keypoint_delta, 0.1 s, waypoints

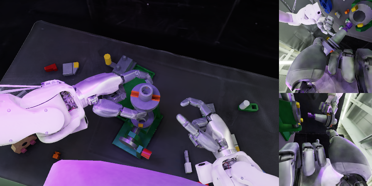R 111 591 198, -90 -14 42, -29 -54 -79, 46, tips -49 -66 202, -45 -119 202, -21 -75 99, -2 -79 92, 15 -87 82. L 7 541 214, 83 53 -20, 19 7 98, 69, tips -56 60 201, -57 144 201, -20 75 102, 0 77 96, 19 83 84. Camera 796, 0 92 40, 100 0 0

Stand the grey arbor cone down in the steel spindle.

R500499500501503504499498497t500500500i500501500l500500500 L497507496493494462510502546t500500500i500500500m500500500r500500500
